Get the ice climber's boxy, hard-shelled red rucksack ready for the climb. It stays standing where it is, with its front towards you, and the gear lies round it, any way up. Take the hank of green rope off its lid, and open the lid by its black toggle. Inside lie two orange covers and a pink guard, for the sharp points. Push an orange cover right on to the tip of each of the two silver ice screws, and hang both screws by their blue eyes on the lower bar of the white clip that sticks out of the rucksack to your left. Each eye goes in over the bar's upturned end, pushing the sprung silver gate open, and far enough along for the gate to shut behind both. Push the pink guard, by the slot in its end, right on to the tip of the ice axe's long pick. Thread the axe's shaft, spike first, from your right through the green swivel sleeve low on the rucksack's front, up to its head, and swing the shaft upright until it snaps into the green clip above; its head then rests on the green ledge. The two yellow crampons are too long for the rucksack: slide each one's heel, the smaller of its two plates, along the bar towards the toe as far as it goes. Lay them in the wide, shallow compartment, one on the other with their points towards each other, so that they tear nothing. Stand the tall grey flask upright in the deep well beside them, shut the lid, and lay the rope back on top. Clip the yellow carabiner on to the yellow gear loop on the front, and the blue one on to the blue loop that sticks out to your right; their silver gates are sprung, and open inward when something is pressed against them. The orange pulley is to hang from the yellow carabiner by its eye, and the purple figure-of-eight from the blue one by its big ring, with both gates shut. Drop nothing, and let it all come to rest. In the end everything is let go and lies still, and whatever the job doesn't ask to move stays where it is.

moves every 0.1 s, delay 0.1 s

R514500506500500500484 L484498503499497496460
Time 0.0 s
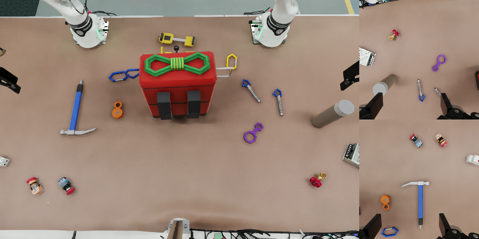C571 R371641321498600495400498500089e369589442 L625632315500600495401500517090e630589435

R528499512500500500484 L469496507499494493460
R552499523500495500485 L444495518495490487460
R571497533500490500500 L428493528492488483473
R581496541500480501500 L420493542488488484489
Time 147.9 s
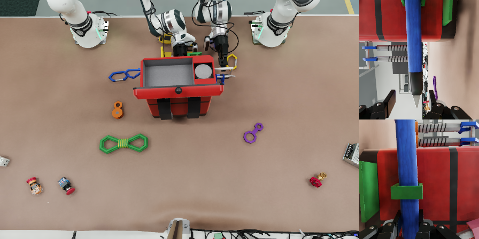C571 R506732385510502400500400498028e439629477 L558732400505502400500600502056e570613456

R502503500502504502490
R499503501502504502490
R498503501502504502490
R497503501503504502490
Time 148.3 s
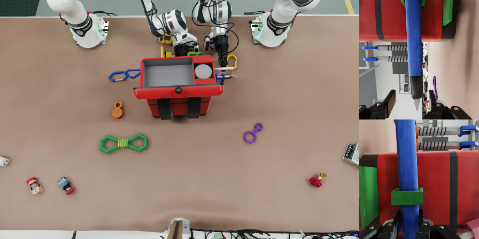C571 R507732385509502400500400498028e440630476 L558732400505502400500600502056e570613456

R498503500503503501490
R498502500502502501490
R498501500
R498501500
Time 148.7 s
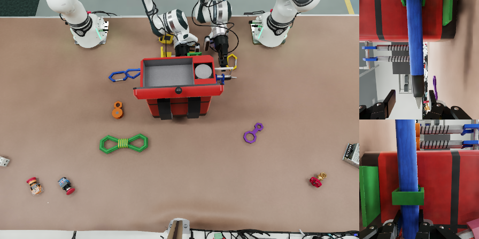C571 R507733385507503400501400497028e440630475 L558732400505502400500600502056e570613456

R498501500
R498501500
R498501500
R498501500
R498501500 L501501490
R498501500 L502502482500501501500
R498501500 L502502481
R498501500 L500502477
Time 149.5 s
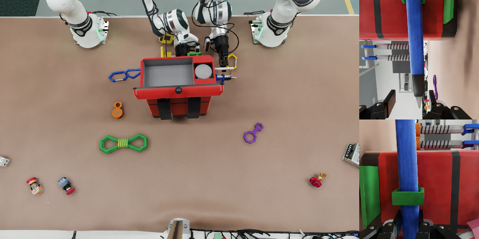C571 R507733385506504400501400496028e440630475 L559732398506502400500600502056e570613455

R498501500 L498502478501503501500
R498501500 L497502480501503501500
R498501500 L496502483501503501500
R498501500 L495501485500504501500
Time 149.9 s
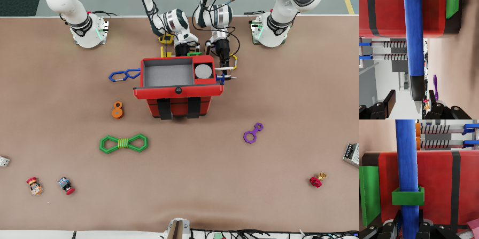C571 R507733385506504400501400496028e440629475 L560732392507503400499600503056e570613452

R498501500 L495501486500504501500
L495502487500504500500
L496502487500504500500
L495502488500504501500
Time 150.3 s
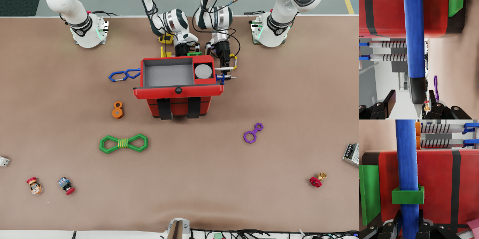C571 R507733385506505400501400495028e440629475 L560732390507502400499600502056e571613451

L495502489500504501500
L495502492501503501500
L495502494501503501500
L495502495500503501500
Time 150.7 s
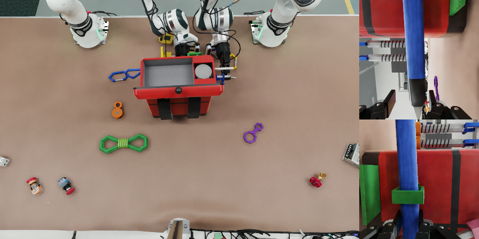C571 R507733385506505400501400495028e440629475 L560732388507503400499600503056e571613450

L495501495500504500500
L495502495500504500500
L496502496
L498501497
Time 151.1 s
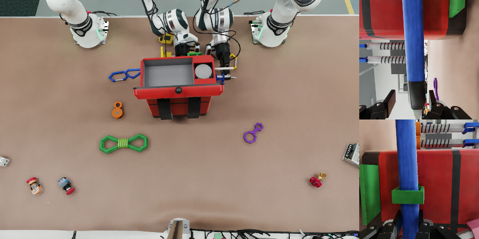C571 R506733385506505400501400495028e440629475 L559732387505503400499600503056e571613450

L498501499
hold
hold
hold
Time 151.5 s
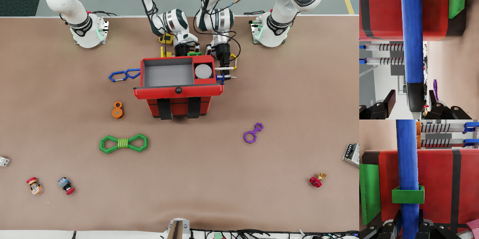C571 R506733385506505400501400495028e440629475 L559733387504503400499600503056e571613450

hold
L499502499501501502500
L498505497502502503500
L499505496502502503500
L500503497
L501501498
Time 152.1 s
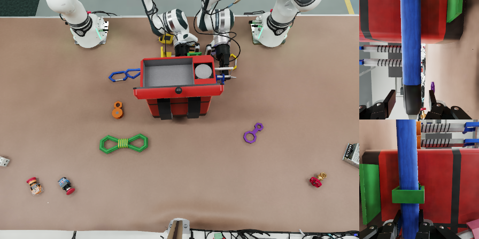C571 R506733385506505400502400495028e440629475 L558734386501505400496600505056e571613449

hold
hold
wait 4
L501500499500500500460
L500500499500500500460
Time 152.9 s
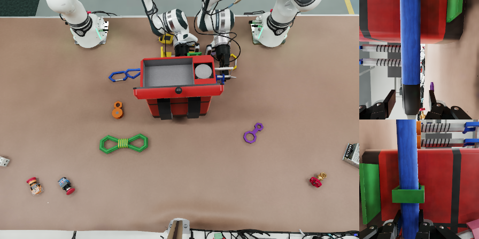C571 R506733385506505400502400496029e440629475 L558734386501505400496600505055e571613449

L500500500500500500460
L500500500500500500461
L500500501500500500471
L500500501500500500471
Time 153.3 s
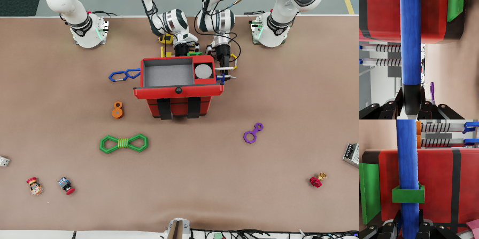C571 R506733385506505400502400496029e440629475 L558734386501505400496600505029e571613449

L500500501500500500471
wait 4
R501501500500500500525
R501501500500500500525
R501501500500500500525
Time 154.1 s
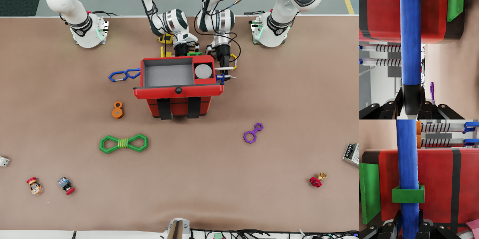C571 R506733385506505400502400495032e440629475 L558734386501505400496600505029e571613449

R501498500499500499517
R504492499
R505490499
R505489500
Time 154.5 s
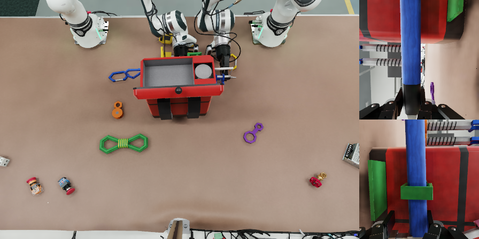C571 R505735386507506400502400494053e440630475 L558734386501505400496600505029e571613449

R504490500
R503493500
R501495500
R500497500
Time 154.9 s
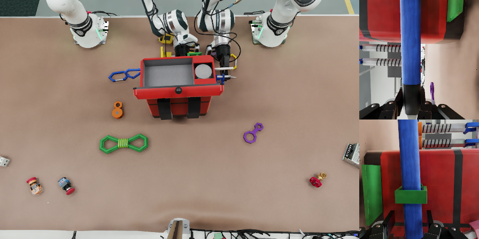C571 R507734385507504400500400496053e440630475 L558734386501505400496600505029e571613449

R499498500
R498496509507500502500
R497493517514500502500
R496491526521500503500
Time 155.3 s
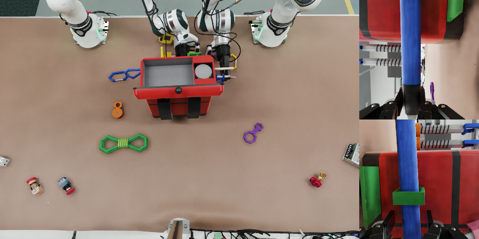C571 R508733386507507400501400494053e438627475 L558734386501505400496600505029e571612449

R491489531525501503500
R488492524520502502500
R487497515514502501500
R487504507509502501500 L507498501
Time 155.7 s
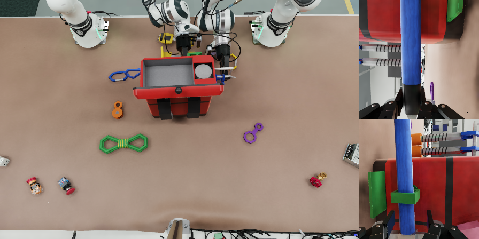C571 R509727393508523403501403477053e433618473 L558734386501505400496600505029e571612449

R489510503506502502500 L513496502499499498490
R492512502505502502500 L520494504499498497490
R494511502504502502500 L525492504498498496490
R496508501503502501500 L528491504498497495490
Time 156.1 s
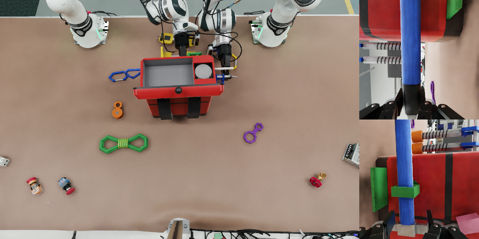C571 R506729394507527404502404473053e431615472 L561734387501505400498600505029e572612449

R498504500 L529490504497497495490
L522491503497497496490
L520491502497497497490
R502498500 L518491502498497497490
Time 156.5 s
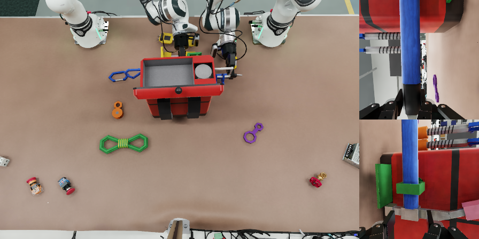C571 R505731394506528404502404472053e431615471 L567732388502504400501600504029e573611450

R502498500 L517491502498497497490
R502498500 L517490501498497497490
R502498500 L515489501498497497490
L513489500498497497490
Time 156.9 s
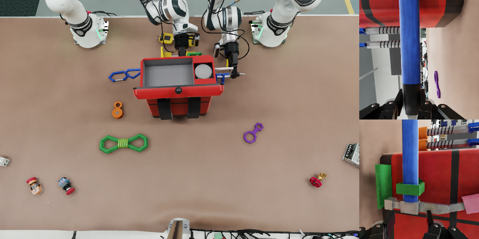C571 R506730394506528404502404472053e431615471 L570731388502503400503600503029e573610450

L512489500498497497490
L512488499498498497490
L511488499498498497490
L509489499498498497490
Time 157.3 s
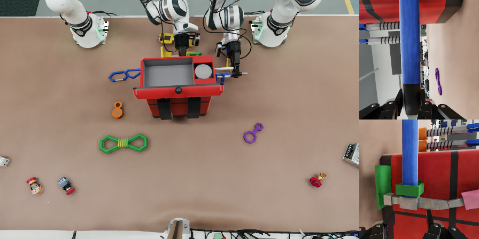C571 R506730394506528404502404472053e431615471 L573730388502503400505600503029e574609450

L506491499498497498490
L504492499498497498490
L503492499498497499490
L503492499498497499490
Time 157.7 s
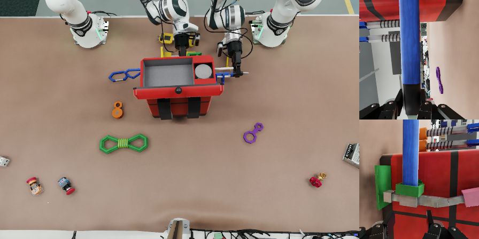C571 R506730394506528404502404472053e431615471 L573730389502503400506600503029e574609450

L503493498498498499490
L503494498
L503496498
L503497498
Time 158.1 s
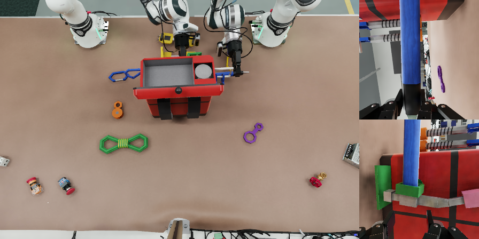C571 R506730394506528404502404472053e431615471 L573728389503502400507600502029e575608450

L503499499
L503500499
L503500499
L503500499
L503500499
L503500499
L503501499
L503501499
L503501499
L503501499
R484500500502499500500 L504490499500500495490
R468499499504498500500 L505478498501501490490
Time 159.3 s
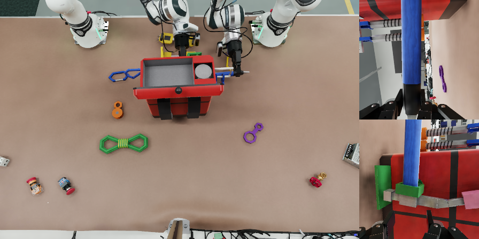C571 R506730394506528404502404472053e430614471 L573728388504501400507600501029e576608451

R442494499508496500500 L504467498501501485490
R422487498512493498500 L502460499502501481490
R411474498517490497500 L500457500503500480490
R405465499520489496500 L498458502504500480490
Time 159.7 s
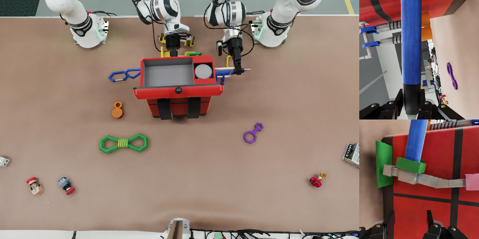C571 R492730393507533406505406467053e422607468 L572720387504499400521598500029e582602452

R412454502523489495500 L496459502504500481490
R420447505525488495500 L494460501504501481490
R440448507519490496500 L492460500503501481490
R456450507512491496500 L490460500503501481490
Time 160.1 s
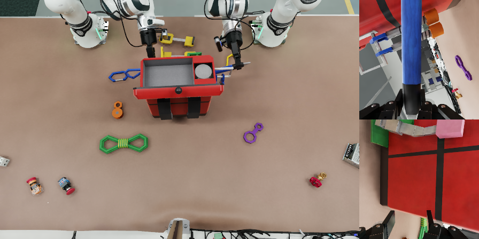C571 R468719390514551415507414449053e391590459 L569709387505500400539592502029e595593456

R476466508506493496500 L488461500502501481490
R490482508502495497500e456500502 L486461499502501481490
R499494505500496498500e485500505 L484461499501501480490
R503500501499497499500 L482461499501501480490
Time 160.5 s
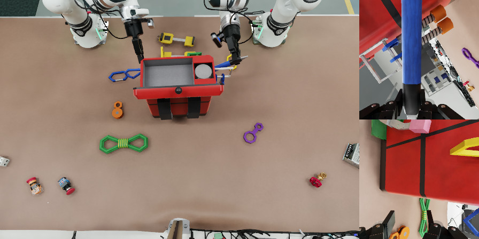C571 R458708392519558421506419442053e362587455 L564700388504502400556583504029e607588459

R505500500499497499500 L480461498501500479490
R506500499 L478462497500499479490
R505501498 L475462496500499479490
R503501498 L473463496500499479490
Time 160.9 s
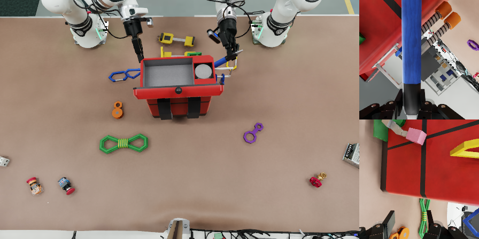C571 R458708392521558421508418443053e361586456 L556691388504503400571570505029e615586461

R502501499 L467465495500499477490
R502501500 L462466495500500476490
R502501500 L455470495500500474490
L449473495500500472490
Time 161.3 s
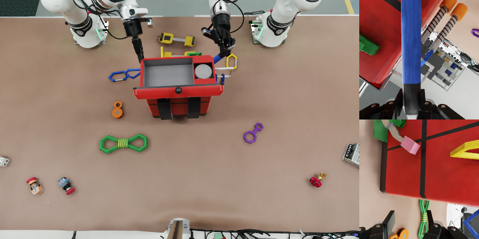C571 R459708392522557421507418443053e362586456 L547683387505503400584554506029e616586461

L444479495500500471490
R501499499 L440484495499500470490
R502499499 L443491495499501472490
R501499499 L446497496499501474490
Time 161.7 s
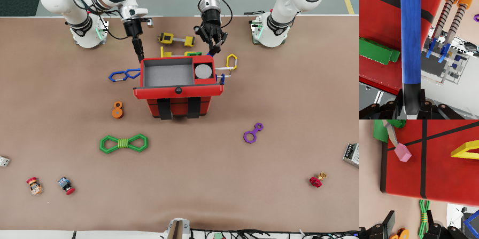C571 R459708392522557421507418443053e362586456 L535677386506503400594532507029e612587460

L451502497499501477490
L453505497499502478490
L456507498500502480490
L458507498500503481490
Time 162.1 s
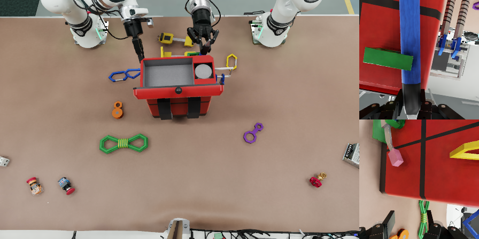C571 R459708392522557421507418443053e362586456 L527677385508503400598518508029e605589458

L459506499500503482490
L459506499500503483490
L464505500499503486490
L470505500499504489490
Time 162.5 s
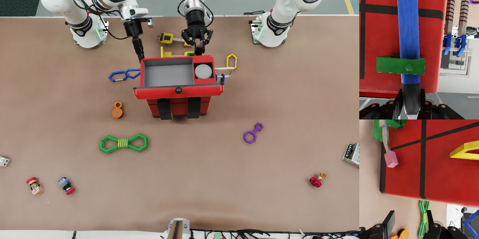C571 R459708392522557421507418443053e362586456 L521678385509503400599505509029e600591457

L476508500499504492490
L480510501499504494490
L481512501498504495490
L483515501498504496490
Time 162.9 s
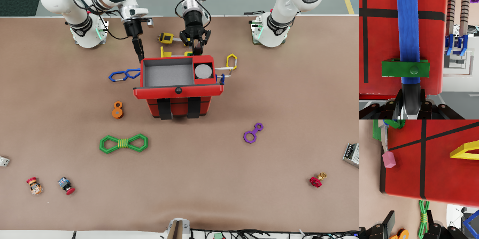C571 R459708392522557421507418443053e362586456 L520679385509503400600504509029e598592456

L483514501498504496490
L482512501498504495490
L482508501498504495490
L481506500498504495490
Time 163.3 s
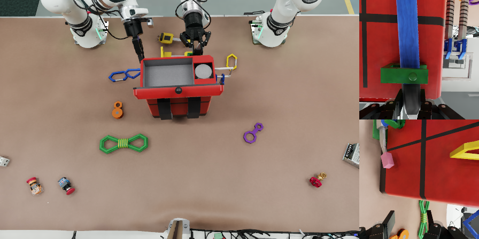C571 R459708392522557421507418443053e362586456 L520681385509503400599504510029e597593456

L481505500499504496490
L481505500499504496490
L481504500498505496490
L483502501498504497490
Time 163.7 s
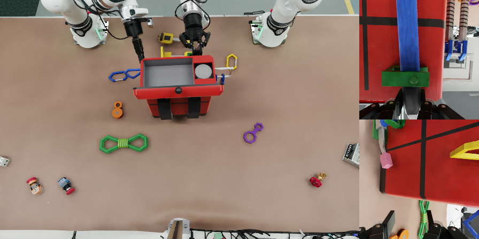C571 R459708392522557421507418443053e362586456 L519682385509502400600502509029e596593456

L487501501499503498490
L492501501
L495501501
L496500500
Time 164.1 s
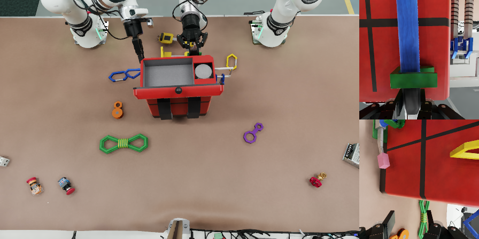C571 R459708392522557421507418443053e362586456 L516682385507500400600498507029e593594455

L497500500
L498500500
hold
hold
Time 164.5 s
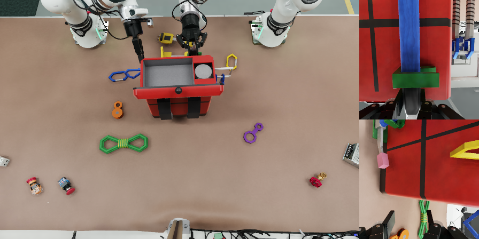C571 R459708392522557421507418443053e362586456 L516682385506500400600499506029e593594455

hold
L499500500501501502525
L500500500501501502525
L500500500501501501525
L502498500500500500517
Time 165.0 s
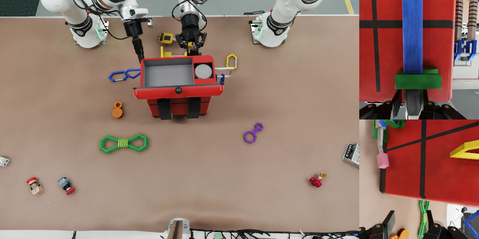C571 R459708392522557421507418443053e362586456 L515683385505502400600501505042e593594455

L505496499499499499505
L505496499
L505496500
L505496500
L505496501
L505497501
